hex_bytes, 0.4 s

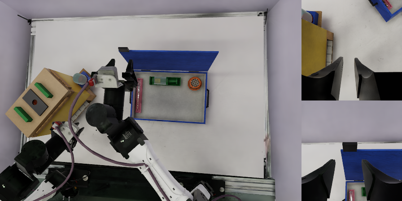R -170 577 148, 5 10 99, 100 0 -5, 50. L -355 673 -57, 38 66 64, 78 14 -61, 21. Camera 896, -13 99 5, 99 13 0

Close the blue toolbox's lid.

7FA7F27F8800800800825800800800800800800CBA
